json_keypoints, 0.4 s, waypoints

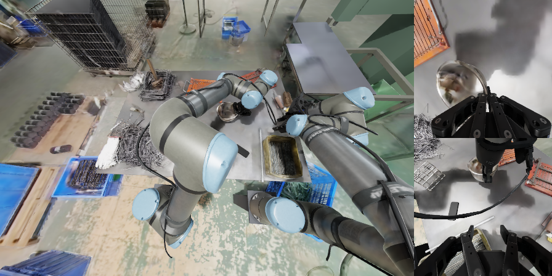R 429 -343 167, 22 39 -89, 87 -50 -1, 66. L 544 -140 86, 3 26 -97, -42 -87 -25, 3. Camera 66 6 753, 41 6 -91, 6 -100 -4
{"right": {"points": [403.3, -390.5, 274.5, 392.2, -321.8, 167.6, 466.8, -364.8, 166.9]}, "left": {"points": [540.0, -171.0, 201.5, 538.9, -150.1, 82.8, 548.7, -129.7, 88.6]}}

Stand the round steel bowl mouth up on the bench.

{"right": {"points": [403.3, -390.4, 274.4, 392.4, -321.8, 167.6, 466.6, -364.6, 166.8]}, "left": {"points": [538.4, -175.6, 194.4, 539.1, -149.7, 76.8, 547.4, -132.4, 82.4]}}
